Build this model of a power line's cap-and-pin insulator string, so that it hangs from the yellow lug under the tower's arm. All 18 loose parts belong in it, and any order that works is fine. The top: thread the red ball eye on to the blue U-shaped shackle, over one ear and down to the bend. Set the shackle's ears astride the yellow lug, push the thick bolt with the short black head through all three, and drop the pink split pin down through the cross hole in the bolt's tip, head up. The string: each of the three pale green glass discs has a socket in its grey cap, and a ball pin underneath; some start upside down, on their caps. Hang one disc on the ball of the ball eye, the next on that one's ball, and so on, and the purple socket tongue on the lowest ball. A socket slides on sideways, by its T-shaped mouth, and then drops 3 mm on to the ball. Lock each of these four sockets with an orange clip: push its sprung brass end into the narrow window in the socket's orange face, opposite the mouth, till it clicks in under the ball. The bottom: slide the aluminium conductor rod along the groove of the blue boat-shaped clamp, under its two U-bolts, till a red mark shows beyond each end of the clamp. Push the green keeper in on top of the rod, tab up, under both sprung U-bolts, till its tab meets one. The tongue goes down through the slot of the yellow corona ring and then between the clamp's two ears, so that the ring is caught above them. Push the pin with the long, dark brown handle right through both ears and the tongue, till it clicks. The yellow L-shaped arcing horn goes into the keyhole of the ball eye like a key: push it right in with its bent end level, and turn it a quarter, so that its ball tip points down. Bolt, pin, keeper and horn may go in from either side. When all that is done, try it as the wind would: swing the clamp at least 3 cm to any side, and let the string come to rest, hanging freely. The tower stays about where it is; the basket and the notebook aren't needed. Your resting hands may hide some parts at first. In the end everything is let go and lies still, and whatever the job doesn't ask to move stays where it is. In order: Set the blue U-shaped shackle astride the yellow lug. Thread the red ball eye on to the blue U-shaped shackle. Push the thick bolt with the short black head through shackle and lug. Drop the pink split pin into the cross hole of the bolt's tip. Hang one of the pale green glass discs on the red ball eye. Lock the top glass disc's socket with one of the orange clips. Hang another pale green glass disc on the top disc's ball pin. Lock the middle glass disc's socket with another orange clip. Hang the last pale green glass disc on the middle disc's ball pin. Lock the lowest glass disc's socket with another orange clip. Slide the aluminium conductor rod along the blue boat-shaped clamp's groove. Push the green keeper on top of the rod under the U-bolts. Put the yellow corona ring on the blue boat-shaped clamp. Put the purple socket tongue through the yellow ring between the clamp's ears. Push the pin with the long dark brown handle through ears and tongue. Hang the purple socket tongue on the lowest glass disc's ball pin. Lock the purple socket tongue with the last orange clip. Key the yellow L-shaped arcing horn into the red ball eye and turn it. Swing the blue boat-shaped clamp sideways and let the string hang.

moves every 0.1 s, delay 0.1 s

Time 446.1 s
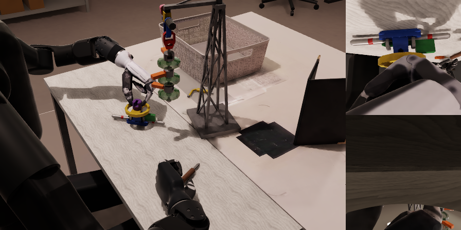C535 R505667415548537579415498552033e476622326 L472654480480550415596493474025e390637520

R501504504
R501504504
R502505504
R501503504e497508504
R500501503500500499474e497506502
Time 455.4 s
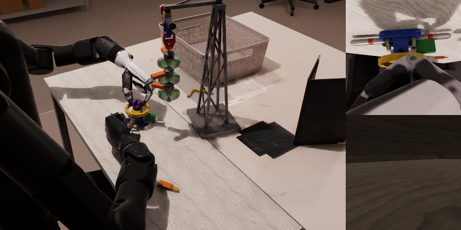C535 R467662463532522592406498533013e475640356 L472654480480550416596493474025e390636520

R500499502
hold
hold
R501499504 L499500499
R502499506 L499499497
R503499508500501499500 L499499496499501500490
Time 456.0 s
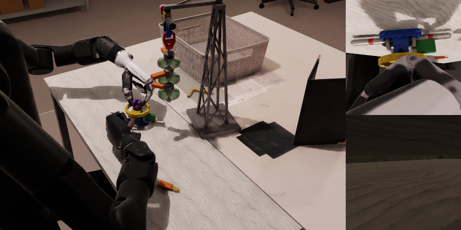C535 R467662464532522592406498533013e475640357 L472654480480550415596494474025e390636520

R504498509 L498500495
R504496509501501500500 L497499493499503500490
R505495510 L497499490498503500490
R505495509502501499500 L496499488498504500490
R505494508 L495499486498504499490
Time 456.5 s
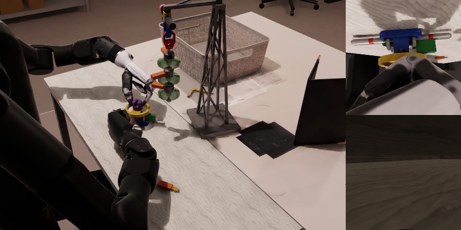C535 R468662467532522592406498534013e475641360 L472654480480550415596494474026e390637520

R505495507 L495499486498504499490
R506494509502502499500 L494498484497505499490
R507493510502502499500 L493498481496506500490
R506493509502502499500 L493498481496506500490
R506493508502502499500 L493498480497506499490
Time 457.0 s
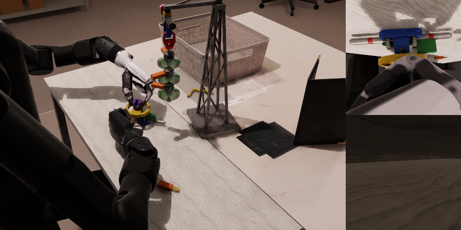C535 R468662469532522592406498533013e475641361 L472654480481549415596494475026e390637519

R505493507 L493498480497507499490
R505493507 L493498480497507499490
R506493507 L493498480497507499490
R506493507 L493498480497506500490
R505493507 L493498480497506500490
R505493507 L493498480497507500490
R506493507 L493498480497507499490
R505494505 L494498484497505499490
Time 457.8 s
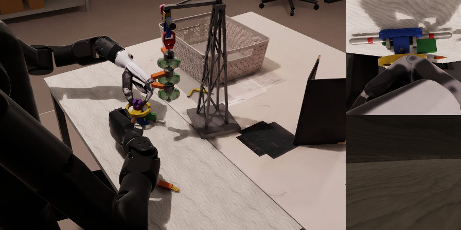C535 R468662469532522592406498533013e475641361 L472654480481549415597494475026e390637519

R503495504 L495499487498504500490
R503496504501501500500 L496499489498504500490
R503497503 L497499492499503500490
R502498502 L498499494499502500490
R501498501500500500500 L499500496500501500490
R501499501 L499500498
L499500497
R501498501 L499500497
R501499501500500500521 L499500497
R501499501500500500521 L499500497
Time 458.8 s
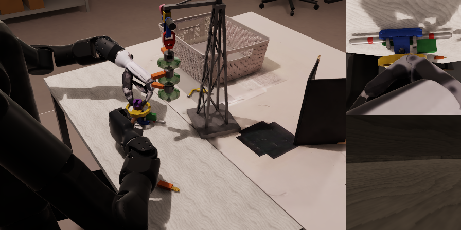C535 R468662469532522592406498533013e475641361 L472654480481549415596494475026e390637520

R501498501500500499511 L499500497
R500500500500500500505
hold
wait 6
R497498494
R495497488
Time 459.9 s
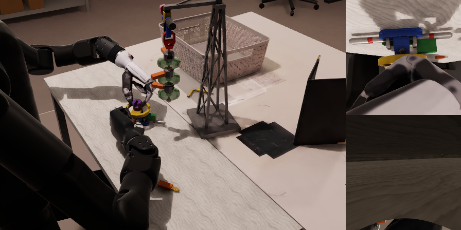C535 R469661469533521592406498534021e476640361 L472654479480549415596494474026e390637519

R494495481
R495496477
R497498484 L500491501
R500501492 L500482502
R501502497 L503480507501492499490
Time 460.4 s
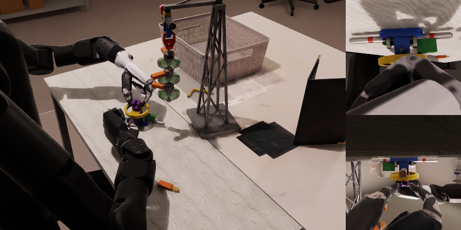C535 R466658463532520593406498533021e475640355 L471654478478549415596495472026e390637520

R501501498 L507480513502484498490
R501501499 L513486517501480497490
L517494518500480498490
L523498522500480498490
L526497524500481498490
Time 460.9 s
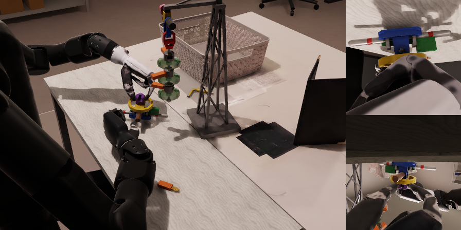C535 R466659463532520592406498534021e475639355 L476652484501550413600498500026e386637520

L519493517500488497490
L517489517500489497490
L517486520500488497490
L517484521500489497490
L514485516500492496490
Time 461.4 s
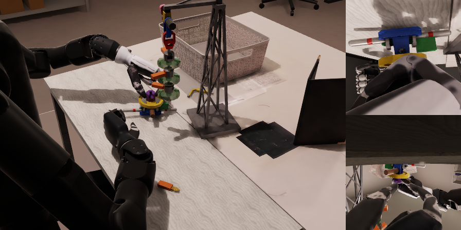C535 R466659463533521592406498534021e475639355 L482651490516550415598498518026e388639518

L511491513500494497490e506506493
L508498511500495497490e504508491
L507500509499496498490
L505500508500496498490
L504500508500497498490
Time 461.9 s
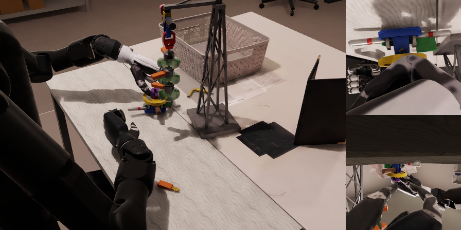C535 R466659463533521592406498534021e475639355 L484653493521549416597497523026e389641516

L504499506500498497490
L504501506501498497490e502508492
L504499506501498498490e502508491
L503496504
L502496505
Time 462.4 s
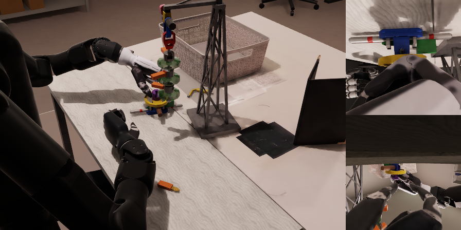C535 R466659463533521592406498534021e475639355 L485654493523550416597495523026e389643513

L502496506
L502496506
L502495506
L502496505
L501497503
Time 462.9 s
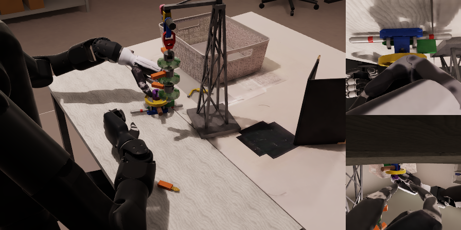C535 R466659463533521592406498534021e475639355 L485654494523549416597495524026e389644513

L501498502
L501498502
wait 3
L500501500
L500502500
L500503500
L500504500
L500504500e501507492
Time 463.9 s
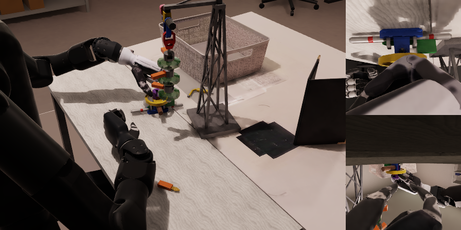C535 R466659463533521592406498534021e475639355 L486654495524550416597495524026e389644512

L500505499e502508490
L500504498
L500506498
L499506498
L500500500500500500490
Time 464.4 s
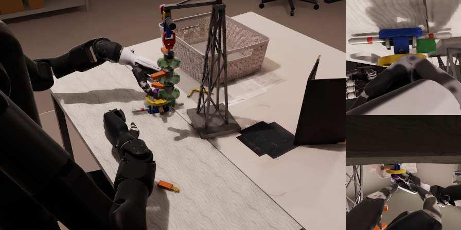C535 R466659463533521592406498534021e475639355 L486654495525550417597493525026e390645511

hold
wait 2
L499502500500500500521
L500501500500500500521
L500501499500500500511
L500501499500500500505
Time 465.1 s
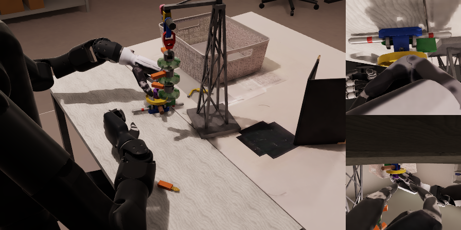C535 R466659463533521592406498534021e475639355 L486654495525550417597493525033e390646511

hold
hold
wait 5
R504491511498505503540 L499493504
R509481522496511506540 L498486507
R506479521498509504540 L498487507
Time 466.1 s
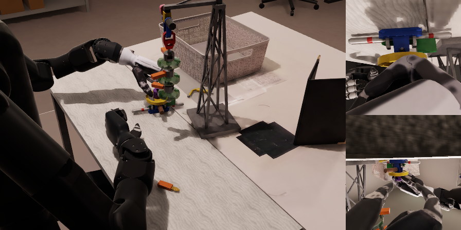C535 R468659464538526589408496540048e476639355 L486654495525549417597493525034e390646511

R501480519496507503533 L489482505499500498500
R502486517490510504522e516488521 L480480500498500497500
R500487513489509502509e520483521 L471483494498499495500e477514490
R499489508490506498500 L465491489497499495500e471520482
R500492504492505497500 L469496487495499496500
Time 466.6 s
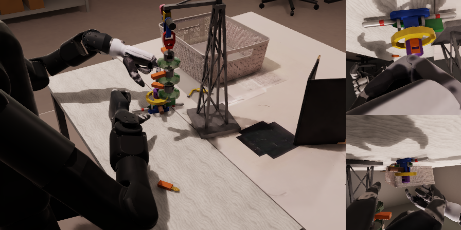C535 R471654470551542575418498557086e480636363 L479644495528547416596487525034e384646511

R500495501491505497500e517481515 L466500489496500497500
R499496499490505496500e524471518 L463500493497501496500
R502494499491503494500 L465501495497501496500
R507488503494505494500 L464501498498500497500e466510484
R507489505494508494500 L462500497498500497500e465509483
